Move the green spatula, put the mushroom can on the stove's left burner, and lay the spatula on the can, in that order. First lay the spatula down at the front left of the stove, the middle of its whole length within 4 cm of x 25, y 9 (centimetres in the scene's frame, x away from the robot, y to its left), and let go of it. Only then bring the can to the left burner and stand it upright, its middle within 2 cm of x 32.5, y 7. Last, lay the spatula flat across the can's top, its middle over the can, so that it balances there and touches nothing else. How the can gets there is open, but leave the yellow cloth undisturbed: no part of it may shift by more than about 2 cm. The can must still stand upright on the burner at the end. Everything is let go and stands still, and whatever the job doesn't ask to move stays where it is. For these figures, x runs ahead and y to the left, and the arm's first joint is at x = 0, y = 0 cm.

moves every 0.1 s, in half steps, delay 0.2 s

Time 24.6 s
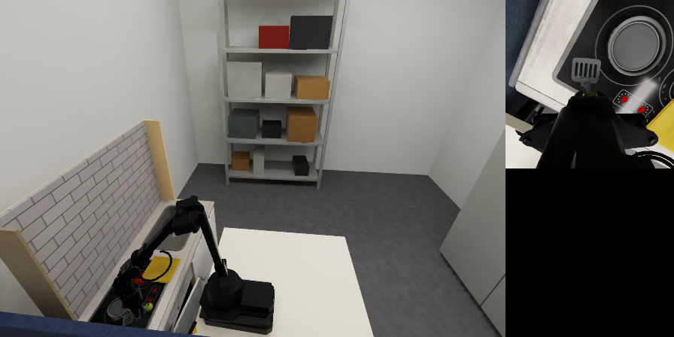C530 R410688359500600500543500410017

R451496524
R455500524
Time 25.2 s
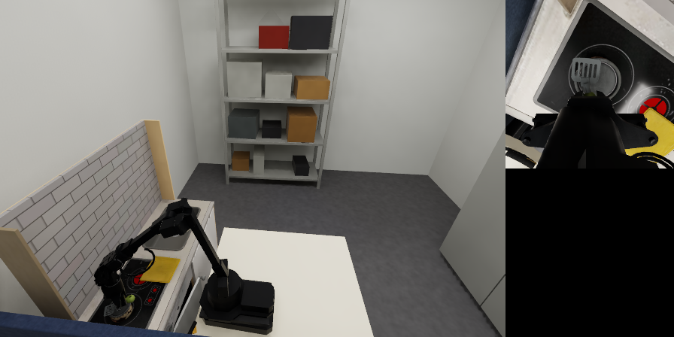C530 R398688364499600500543501410017

R488500510
R493504506
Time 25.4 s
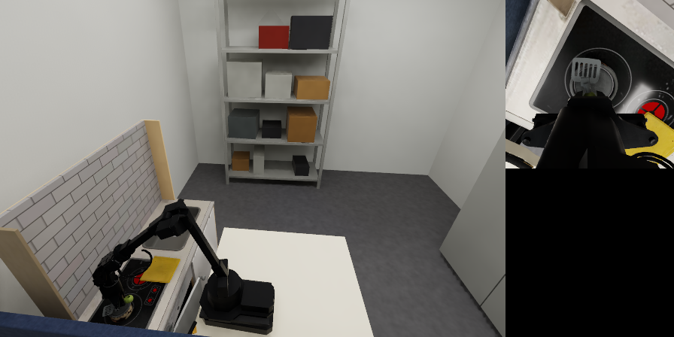C530 R396689365499600500543501410017

R496508505
R495508507
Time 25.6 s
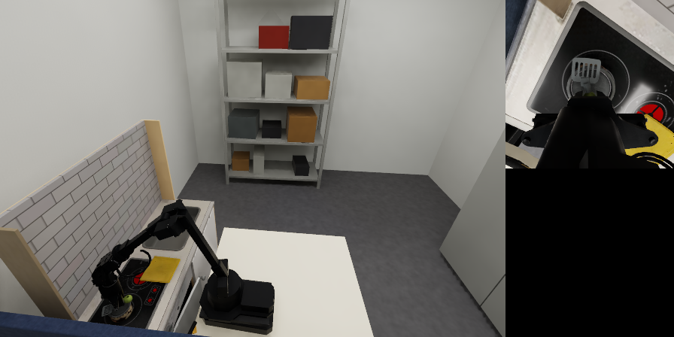C530 R396690365500600500543500410017

R495510507
R498504506
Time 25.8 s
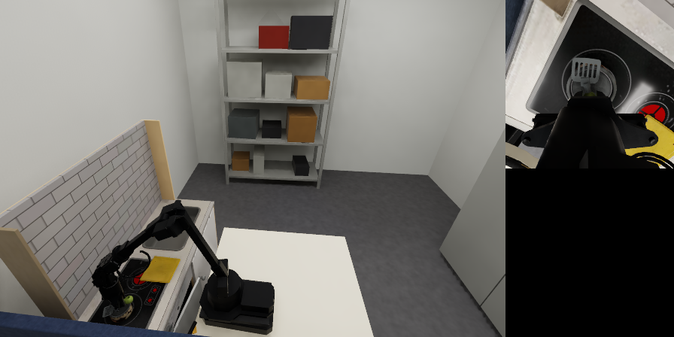C530 R396692365501600500543500410017

R498498506
R496498505
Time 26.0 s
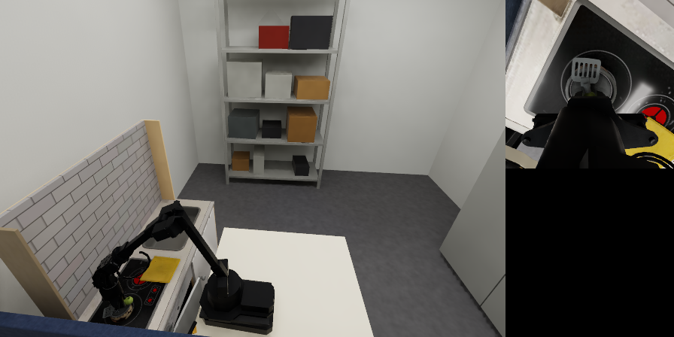C530 R396692365500600500543500410017

R494496504
R494496504
R498498506
R499498504
hold
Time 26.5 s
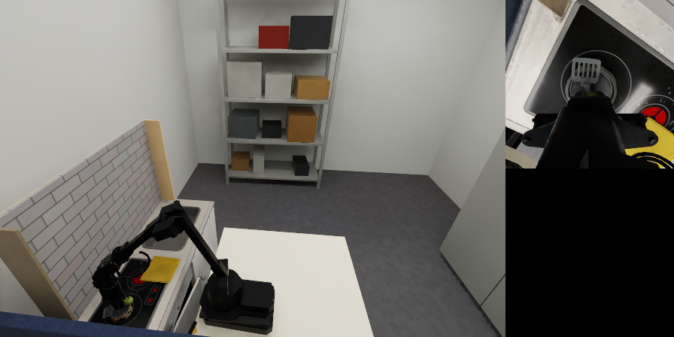C530 R396692365500600500543500410017

hold
hold
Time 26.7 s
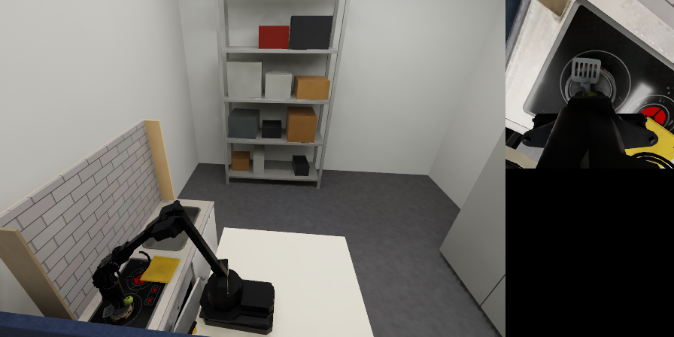C530 R396692365500600500543500410017

hold
R500500500500500500518
R500500500500500500518
R500500500500500500514
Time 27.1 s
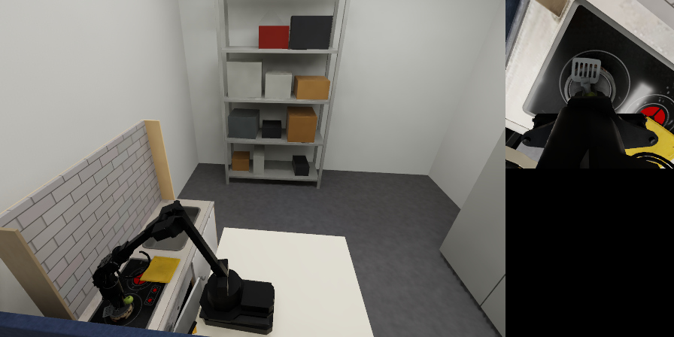C530 R396692365500600500543500410019

hold
hold
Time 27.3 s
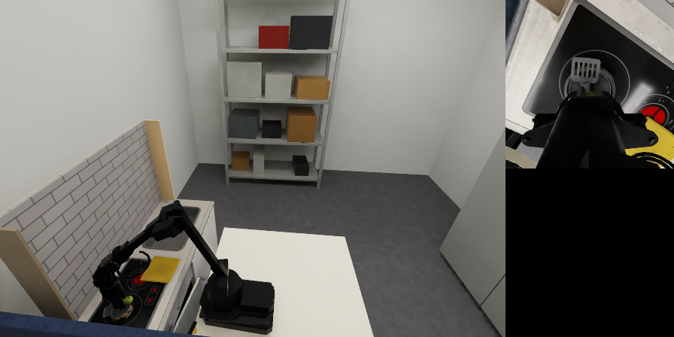C530 R396692366500600500542500409033

hold
hold
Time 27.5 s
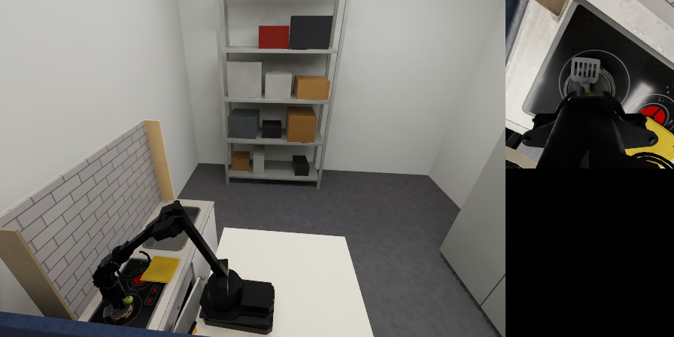C530 R396692366500600500542500409033

R500486500
R500472500
R501450498
R503434497
R512424491500500504523
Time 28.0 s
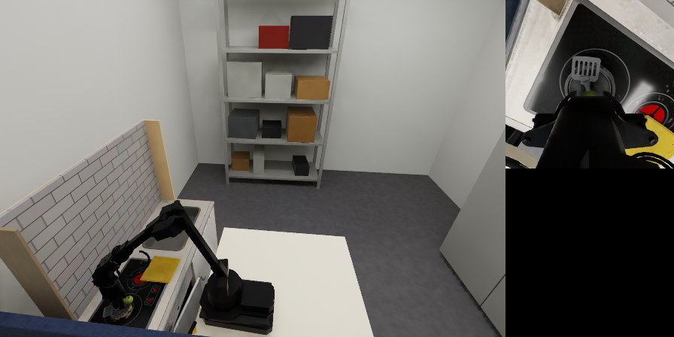C530 R396689366502600500543499409033

R524420487500500504523
R516448491499500502513
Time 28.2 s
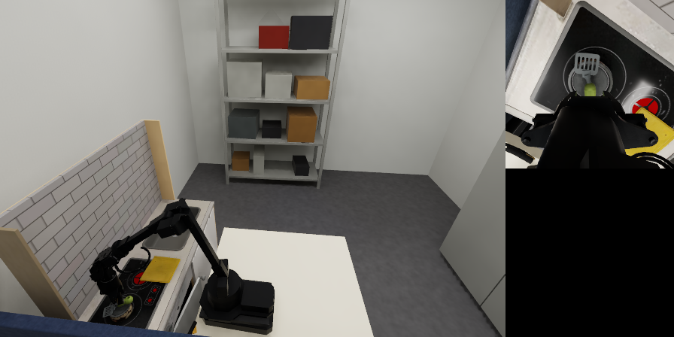C530 R397680366501600500543500410048

R507480494
R503494497
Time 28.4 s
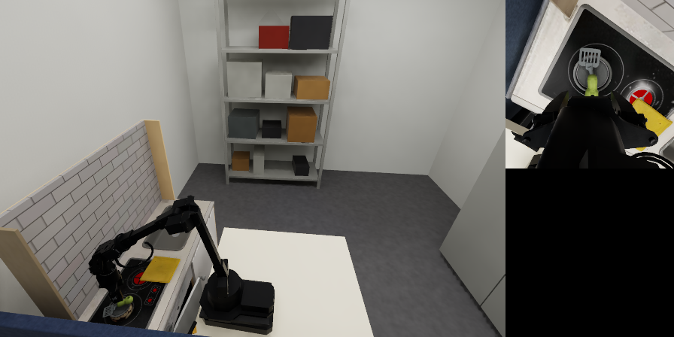C530 R398675365499600500543500410055

R503498497
R503498497
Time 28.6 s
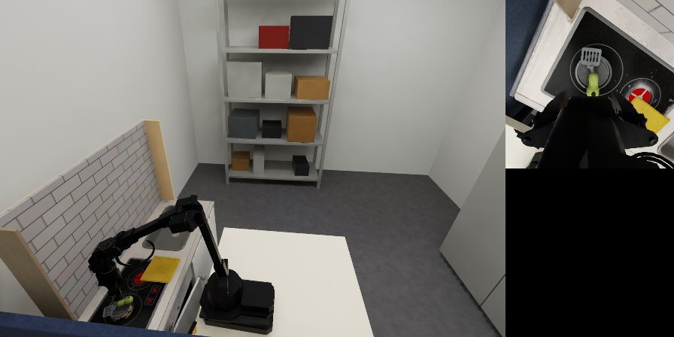C530 R398675365499600500543500410055

R504498495
R503500497
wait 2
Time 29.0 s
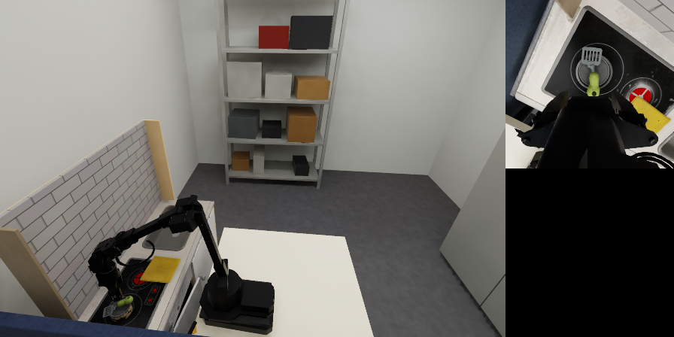C530 R398675365500600500543500410055

hold
hold
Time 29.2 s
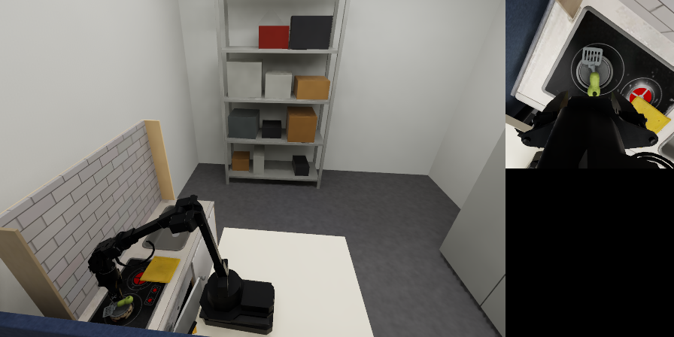C530 R398675365500600500543500410055

hold
hold
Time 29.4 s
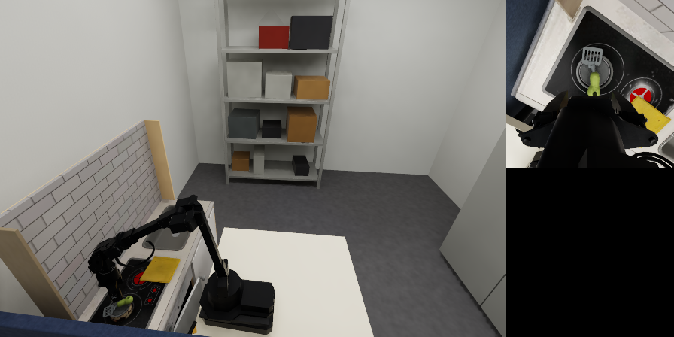C530 R398675365500600500543500410055

hold
hold
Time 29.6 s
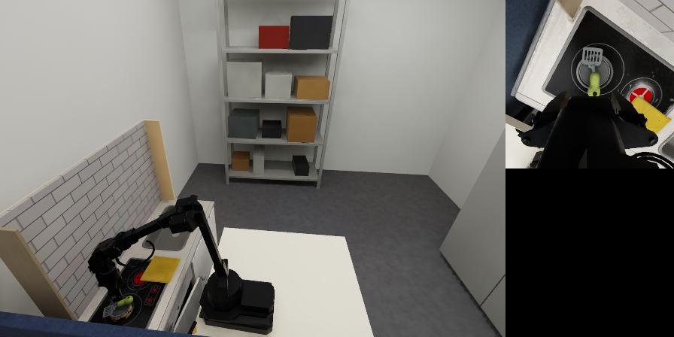C530 R398675364500600500543500410055

hold
hold
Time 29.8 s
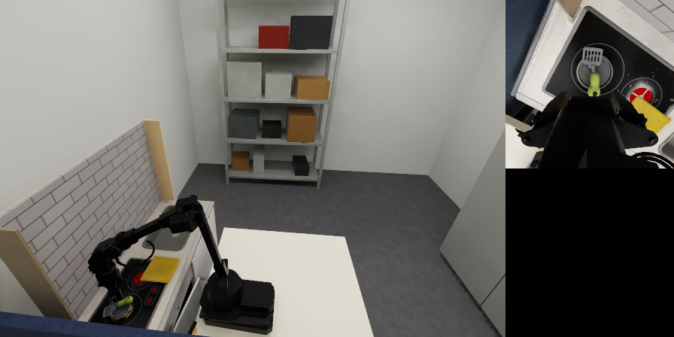C530 R398675364500600500543500410055

hold
hold
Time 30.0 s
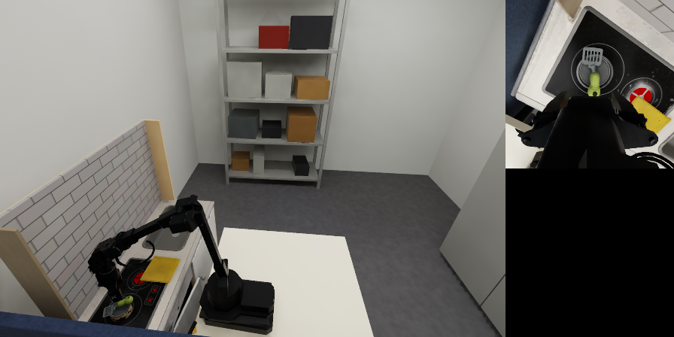C530 R398675364500600500543500410055

hold
hold
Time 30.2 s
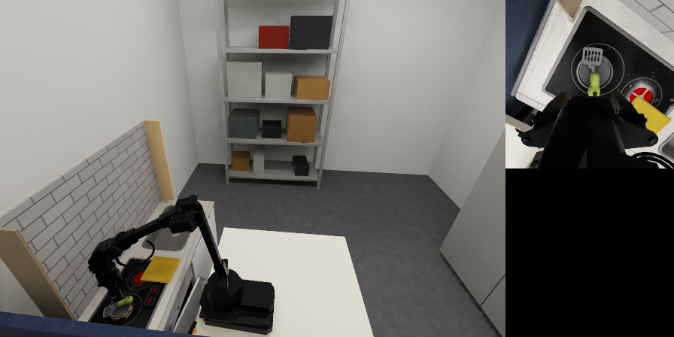C530 R398675364500600500543500410055

done
